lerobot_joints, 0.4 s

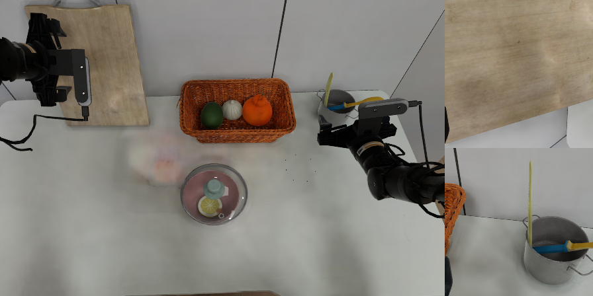R joints -4 103 -42 -9 -39 0, 468 -322 164, 94 2 -33, 5 -100 8, 99. L joints 0 104 -99 1 39 93, 536 288 299, 74 -2 -67, -67 7 -74, 99. Camera 11 -11 750, 55 -3 -84, -5 -100 0
{"right_j1.pos": -3.9, "right_j2.pos": 103.0, "right_j3.pos": -41.5, "right_j4.pos": -9.5, "right_j5.pos": -39.3, "right_j6.pos": 0.0, "right_grip.pos": 99, "left_j1.pos": -0.4, "left_j2.pos": 104.1, "left_j3.pos": -99.0, "left_j4.pos": 0.8, "left_j5.pos": 39.3, "left_j6.pos": 93.0, "left_grip.pos": 99}

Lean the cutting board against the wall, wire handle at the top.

{"right_j1.pos": -3.9, "right_j2.pos": 103.0, "right_j3.pos": -41.5, "right_j4.pos": -9.5, "right_j5.pos": -39.3, "right_j6.pos": 0.0, "right_grip.pos": 100, "left_j1.pos": -0.3, "left_j2.pos": 104.0, "left_j3.pos": -99.2, "left_j4.pos": 0.6, "left_j5.pos": 40.2, "left_j6.pos": 93.2, "left_grip.pos": 100}
